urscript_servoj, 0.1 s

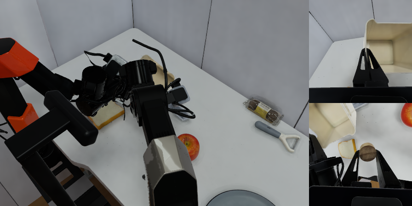R joints 60 120 -124 59 -11 77, 255 54 179, 44 39 -81, -22 -83 -52, 31. L joints -51 85 -34 -39 61 5, 313 192 206, 97 21 -14, 16 -94 -28, 2. Camera -99 -341 813, 46 49 -75, 73 -68 0
servoj([1.0495, 2.0936, -2.1588, 1.0248, -0.1870, 1.3454]) # right
rq_move(171) # right
servoj([-0.8947, 1.4918, -0.5984, -0.6868, 1.0723, 0.0918]) # left
rq_move(250) # left

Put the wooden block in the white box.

servoj([1.0523, 2.0549, -2.1560, 0.9988, -0.2237, 1.5429]) # right
rq_move(255) # right
servoj([-0.9948, 1.5599, -0.4650, -1.0671, 1.0906, 0.3069]) # left
rq_move(255) # left
